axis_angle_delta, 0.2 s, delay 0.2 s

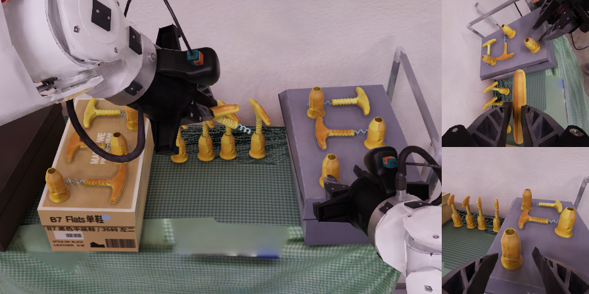R 525 -144 166, 87 22 -44, 25 -97 3, 45. L 517 42 295, 45 -49 -75, -86 -2 -50, 13. Camera 14 5 728, 71 3 -70, 3 -100 -2

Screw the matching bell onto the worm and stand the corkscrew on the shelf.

right position: 3.1 0.9 -1.5; rotation: -0.75 0.64 0.17 0.1; gripper: 4.6
left position: 0.0 0.0 0.0; gripper: 0.0
